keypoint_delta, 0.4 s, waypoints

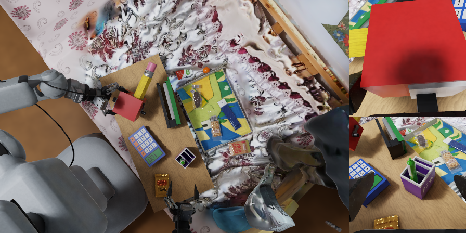R 17 1105 -202, 3 55 83, 98 16 -15, 93. L -224 1204 115, 75 64 -15, -43 30 -85, 95. Camera 1390, -1 100 5, 100 1 0

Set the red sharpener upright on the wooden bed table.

R498502628405454443381477546 L525483480531486554511457441
